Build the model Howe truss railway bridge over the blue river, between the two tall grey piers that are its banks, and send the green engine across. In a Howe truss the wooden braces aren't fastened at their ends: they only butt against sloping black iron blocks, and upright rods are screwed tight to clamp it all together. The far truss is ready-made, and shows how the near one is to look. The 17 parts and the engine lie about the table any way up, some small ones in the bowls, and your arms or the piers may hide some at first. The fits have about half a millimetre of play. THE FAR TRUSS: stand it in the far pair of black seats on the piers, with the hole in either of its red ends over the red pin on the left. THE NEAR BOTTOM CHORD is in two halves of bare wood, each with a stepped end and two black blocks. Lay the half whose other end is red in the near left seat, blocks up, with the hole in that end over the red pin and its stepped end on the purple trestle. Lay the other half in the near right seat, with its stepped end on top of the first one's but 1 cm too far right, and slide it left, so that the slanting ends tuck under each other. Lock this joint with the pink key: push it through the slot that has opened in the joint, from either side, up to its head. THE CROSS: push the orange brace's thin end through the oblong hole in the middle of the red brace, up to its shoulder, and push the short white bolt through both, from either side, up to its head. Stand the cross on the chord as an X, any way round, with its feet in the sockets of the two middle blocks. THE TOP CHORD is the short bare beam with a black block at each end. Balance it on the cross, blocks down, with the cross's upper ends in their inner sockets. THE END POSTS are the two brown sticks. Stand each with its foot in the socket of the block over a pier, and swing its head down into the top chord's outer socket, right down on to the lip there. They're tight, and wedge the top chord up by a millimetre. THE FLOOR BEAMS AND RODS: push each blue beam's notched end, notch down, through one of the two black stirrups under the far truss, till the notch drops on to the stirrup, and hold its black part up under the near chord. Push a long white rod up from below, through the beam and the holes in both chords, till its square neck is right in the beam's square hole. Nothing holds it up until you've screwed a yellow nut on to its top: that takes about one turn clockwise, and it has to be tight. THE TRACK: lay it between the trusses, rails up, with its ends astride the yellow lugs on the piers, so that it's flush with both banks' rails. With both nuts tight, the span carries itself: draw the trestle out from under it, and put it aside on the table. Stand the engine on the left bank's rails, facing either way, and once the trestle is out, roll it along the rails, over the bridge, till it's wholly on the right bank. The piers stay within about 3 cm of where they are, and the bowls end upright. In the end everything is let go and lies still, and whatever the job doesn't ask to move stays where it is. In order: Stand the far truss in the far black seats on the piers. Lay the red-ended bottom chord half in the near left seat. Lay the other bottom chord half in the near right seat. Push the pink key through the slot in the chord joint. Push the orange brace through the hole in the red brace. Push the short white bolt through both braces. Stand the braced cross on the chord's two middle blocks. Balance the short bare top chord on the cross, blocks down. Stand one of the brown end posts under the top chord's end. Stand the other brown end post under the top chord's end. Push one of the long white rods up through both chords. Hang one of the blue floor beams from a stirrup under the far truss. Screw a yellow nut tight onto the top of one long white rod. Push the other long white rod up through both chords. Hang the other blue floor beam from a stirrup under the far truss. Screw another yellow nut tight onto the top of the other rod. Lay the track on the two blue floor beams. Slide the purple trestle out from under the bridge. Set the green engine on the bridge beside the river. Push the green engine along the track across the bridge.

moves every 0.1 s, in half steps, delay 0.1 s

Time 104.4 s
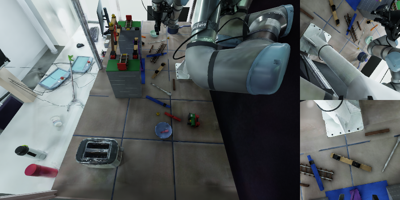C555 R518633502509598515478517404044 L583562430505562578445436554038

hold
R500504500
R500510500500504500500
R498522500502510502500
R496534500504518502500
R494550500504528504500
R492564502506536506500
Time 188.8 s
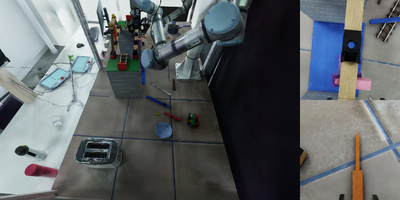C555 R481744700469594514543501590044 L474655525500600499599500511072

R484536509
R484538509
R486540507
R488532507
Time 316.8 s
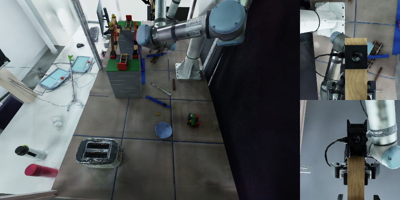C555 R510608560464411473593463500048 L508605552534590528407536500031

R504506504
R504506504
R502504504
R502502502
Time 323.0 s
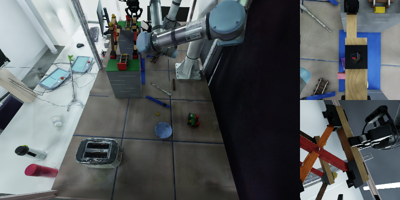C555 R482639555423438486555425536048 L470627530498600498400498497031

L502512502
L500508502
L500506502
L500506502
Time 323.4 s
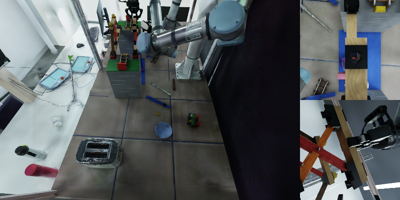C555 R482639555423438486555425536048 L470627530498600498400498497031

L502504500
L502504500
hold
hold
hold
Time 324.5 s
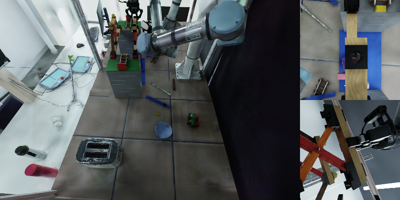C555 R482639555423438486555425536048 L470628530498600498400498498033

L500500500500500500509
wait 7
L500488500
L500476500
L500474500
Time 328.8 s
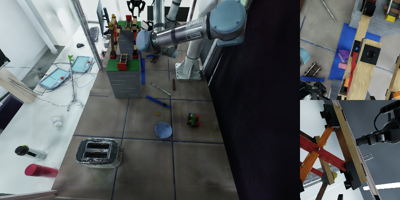C555 R482639555423438486555425536048 L474616531487599504407490464044

L528506504525438513500
L530504504529436510500
L532500504531436510500
L534498502533434508500
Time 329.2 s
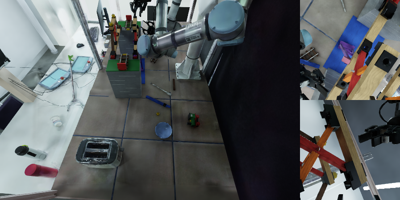C555 R482639555423438486555425536048 L477616531480597511420490440044

L536496502536434506500
L538494500538432504500
L540492500540432502500
L542490498542434500500
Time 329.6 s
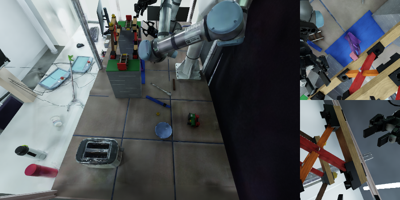C555 R482639555423438486555425536048 L481615532474595518438497422044

L544488498542436498500
L544486496544438498500
L544484496544440496500
L542484494544444494500
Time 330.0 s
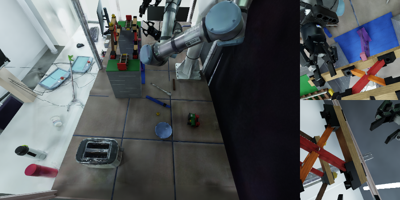C555 R482639555423438486555425536048 L486613531468591526461513409044

L542482494544446492500
L540482492541450490500
L538482492540454490500
L536484492536458490500
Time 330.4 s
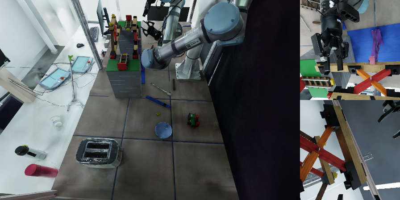C555 R482639555423438486555425536048 L491611531463586534483530406044

L534486492532464490500
L530488492528468490500
L526490495524474491500
L520492495520480493500
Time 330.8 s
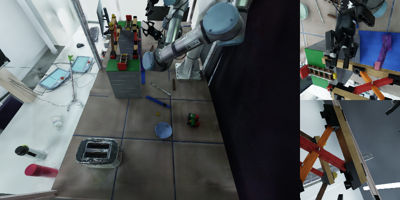C555 R482639555423438486555425536048 L495608529460582541501545411044

L514494497514486495500
L508498498510492497500
L506500500506496498500
hold
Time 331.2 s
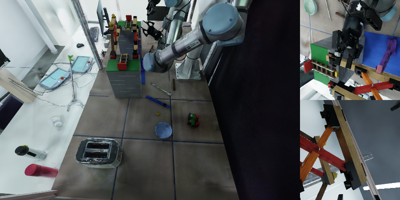C555 R482639555423438486555425536048 L496607529459581543507550413044

hold
L502504500
hold
hold
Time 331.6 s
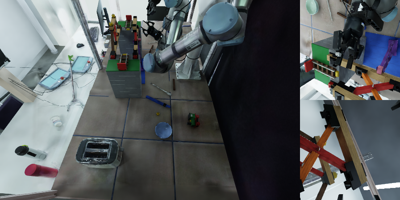C555 R482639555423438486555425536048 L497607529460580544508551414044

hold
L500508500500498498500
L500526498500494496500
L504554496501488490500
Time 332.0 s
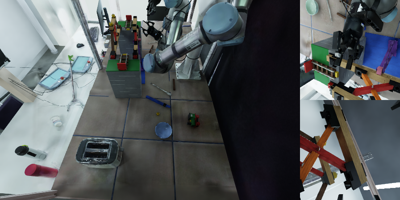C555 R482639555423438486555425536048 L497608529460581544508551414044

L508590492503480482500
L515628487503472474500
L527666480504464466500
L539698474504456460500
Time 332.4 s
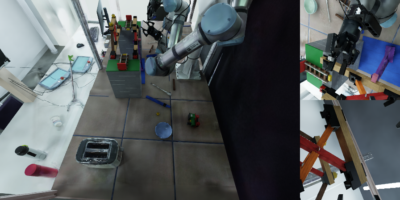C555 R482639555423438486555425536048 L498618528463583542518550415044

L554728463502448456500
L571750452499442452500
L560696459500454464500
L575704450498450462500
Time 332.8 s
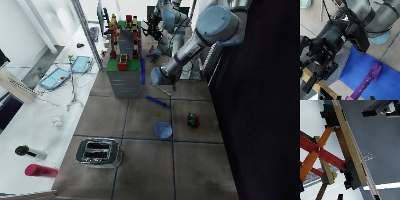C555 R482639555423438486555425536048 L504644524470589536543546422044

L591714437496446462500
L614736420492438458500
L594688433492450468500
L610694418490448466500
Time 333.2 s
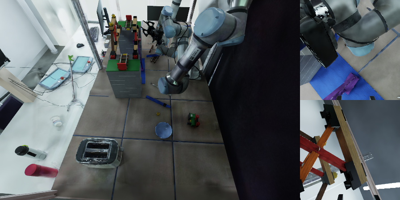C555 R482639555423438486555425536048 L516674516480594527569534436044

L621694405488444469500
L640704386486440467500
L613660406489452475500
L620656393487450477500
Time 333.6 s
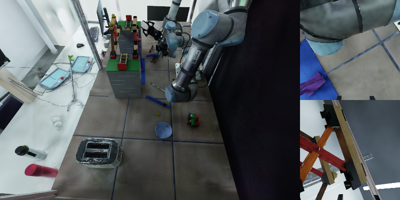C555 R482639555423438486555425536048 L528694506486597520584522450044

L624646385485450479500
L633646372483446479500
L637638364481446479500
L631624365481448483500
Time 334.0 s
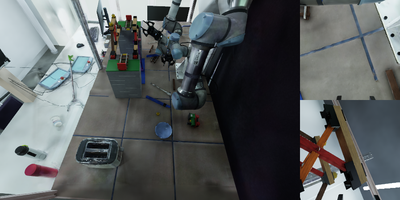C555 R482639555423438486555425536048 L546715491493599510595509470044

L617606373481454485500
L600584388483462489500
L579564410488470493500
L556544433492478494500
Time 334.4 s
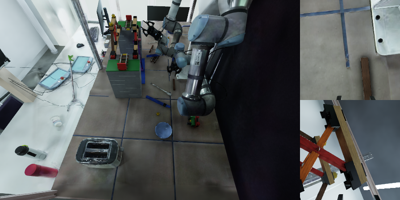C555 R482639555423438486555425536048 L558726477498600503599502486044

L536526458494486498500
L519514477496492498500
L509506487
L504502496
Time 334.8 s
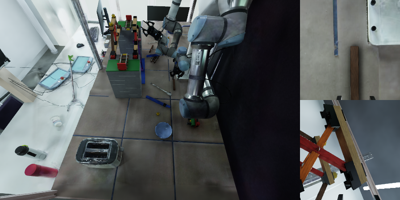C555 R482639555423438486555425536048 L564731471500600500600500494044

hold
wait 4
L498510504
L498522506
L500534508
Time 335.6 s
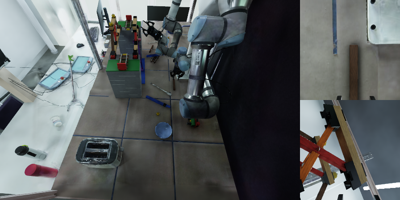C555 R482639555423438486555425536048 L564731471500600499600500494044

L500538508
L500542508
L501544510
L501548510
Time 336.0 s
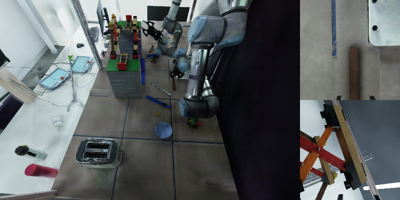C555 R482639555423438486555425536048 L564735472500600499600500494044

L503550510
L503550510
L502542508
L500542506
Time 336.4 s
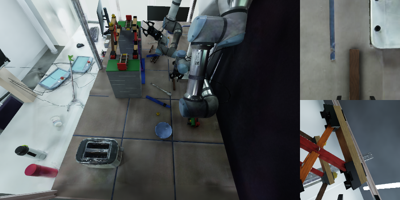C555 R482639555423438486555425536048 L565740473500600499600500494044

L500544504
L500548502
L500542502
L500544500
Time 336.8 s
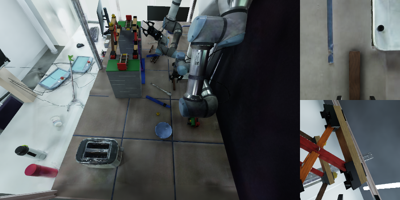C555 R482639555423438486555425536048 L565745474500600499600500494044

L500544500
L500536500
L500534500
L500530498
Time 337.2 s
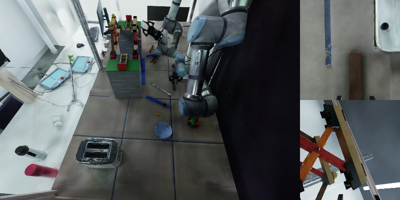C555 R482639555423438486555425536048 L565750474500600499600500494044

L500522498
L500516498
L500510498
L500506498
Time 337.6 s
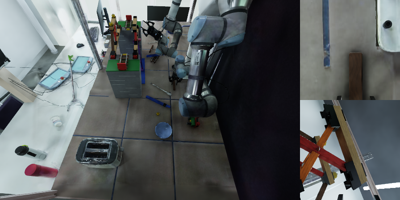C555 R482639555423438486555425536048 L565753474500600499600500494044

L500504500
hold
L500500500500500502460
L500500500500500502460
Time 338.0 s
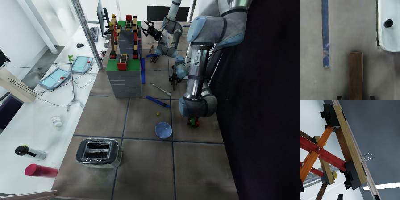C555 R482639555423438486555425536048 L565753474500600499600500494044

L500500500500500502460
hold
L500498500500500500471
L500498500502500500480
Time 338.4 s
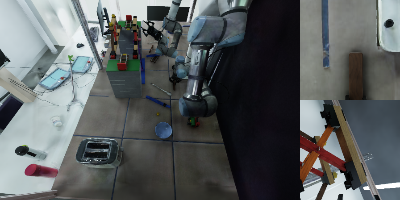C555 R482639555423438486555425536048 L565753474499600499600501494020

L500498500502500500480
L500498500502500500480
hold
hold
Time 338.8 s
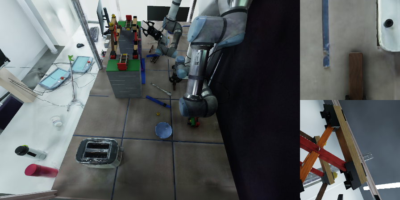C555 R482639555423438486555425536048 L565753474499600500600501494020

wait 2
L500488500
L500476500
L500476500
L500470498
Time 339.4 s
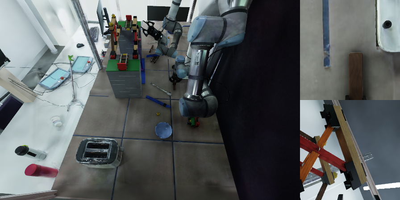C555 R482639555423438486555425536048 L565751474499600500600501494020

L498466498
L498460498
L498456498
L498460498
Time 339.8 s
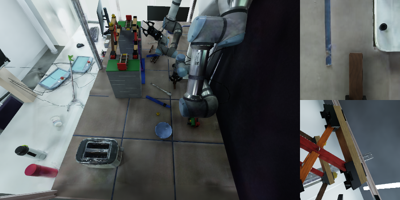C555 R482639555423438486555425536048 L565747474499600500600501494020

L498458498
L498458498
L498456498
L498458498
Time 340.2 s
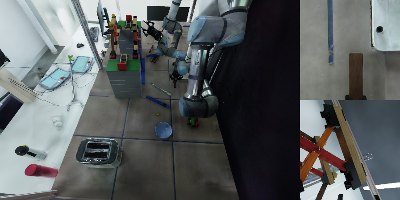C555 R482639555423438486555425536048 L565742474499600500600501494020

L500468498
L500478498
L500488500
L498494500
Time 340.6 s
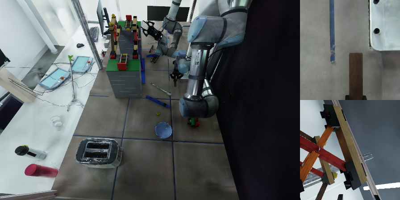C555 R482639555423438486555425536048 L565738474499600500600501494020

hold
hold
hold
hold
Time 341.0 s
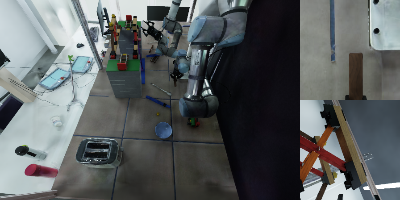C555 R482639555423438486555425536048 L565738474499600500600501494020

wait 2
R500500496
R499500482498494496500
R498500462497486490500
R496502436495476484500
R495504414493468478500
R494508396488462473500
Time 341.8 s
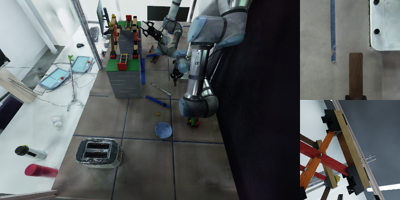C555 R482639550422441482549423541048 L565738474499600500600501494020

R494516384488460469500
R493522380486460465500
R494526382486462463500
R494528394486466463500
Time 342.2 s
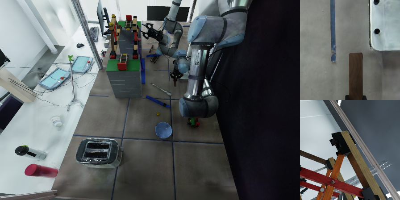C555 R481641537418450471531420551048 L565738474499600500600501494020

R495528410488472467500
R498522432491480474500
R499516454493488482500
R500510472495492490500
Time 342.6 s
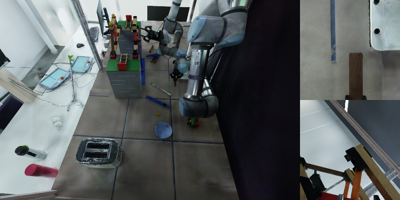C555 R480644527416459464515419557048 L565738474499600500600501494020

R501504484498496494500
R502502492
R502500494
R502500496
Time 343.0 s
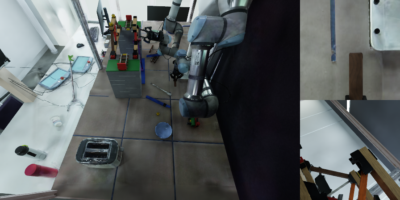C555 R480645525415461464512420558048 L565738474499600500600501494020

hold
hold
L492496504500498498490
L471484518506494498490
L434464536514488495490
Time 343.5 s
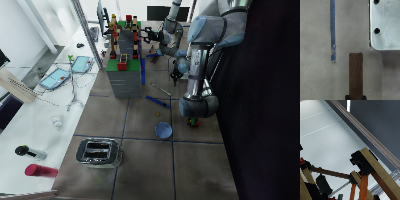C555 R480645525415461463511420558048 L565738474499600500600501494020

L389438558524480493490
L344404577534476490490
L303362589543474490490
L336382571536480492490
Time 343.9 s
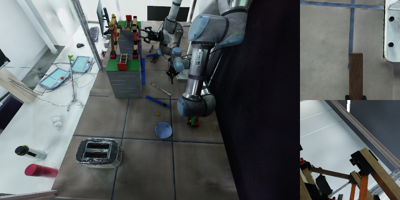C555 R480645525415461463512420558048 L550730481502599510600497503020

L314346572542482494490
L297308565548484497490
L335338551538488498490
L318296542544492502490
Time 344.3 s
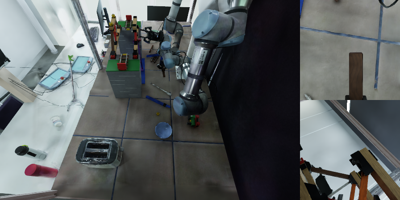C555 R480645525415461463512420558048 L528711490504596528599493510020

L367344527532496502490
L353302518538500506490
L346266506540504508490
L376304501534504508490
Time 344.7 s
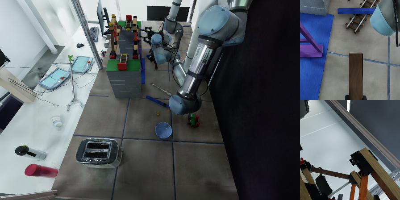C555 R480645525415461463512420558048 L510689493502590543599493511020

L377278489535506510490
L391272476533510512490
L404268467531512514490
L422286464527512515490
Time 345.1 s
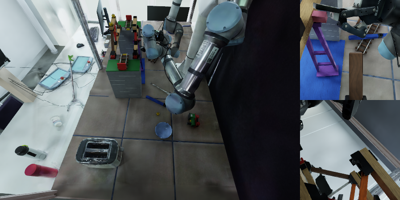C555 R480645525415461463512420558048 L497666493500584554600495508020

L444332467519510513490
L465388476513506509490
L481434485506504506490
L490464493
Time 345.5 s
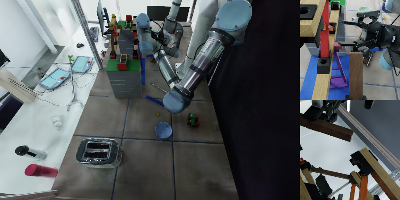C555 R480645525415461463512420558048 L489644489498579562600500503020

L494482496
L496490498
L498494498
L498496500
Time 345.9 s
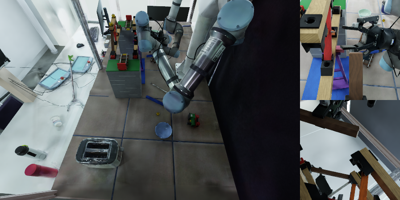C555 R480645525415461463512420558048 L488642488498578562600500503020

hold
hold
hold
L466502498
L399500492
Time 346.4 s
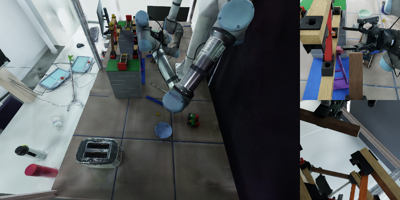C555 R480645525415461463512420558048 L488641488498578562600500503020

L367496485
L383494486
L417494489
L454496493
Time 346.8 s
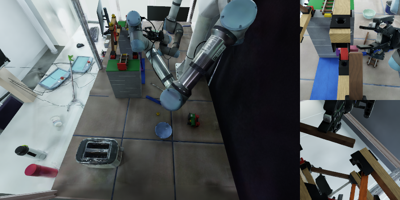C555 R480645525415461463512420558048 L475641487498578562600500503020

L478498497
L490500499
hold
hold
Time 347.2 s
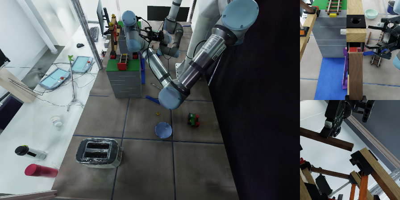C555 R480645525415461463512420558048 L471641486498578562600500503020

hold
L504500502
L504500502
L504500502
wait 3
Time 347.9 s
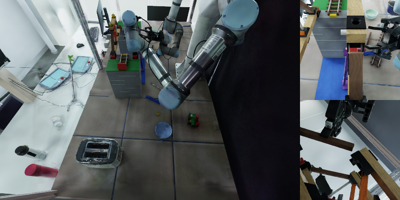C555 R480645525415461463512420558048 L471641486498578562600501503020

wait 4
L498506504
L499510510
L499514512
L499512516500502502490
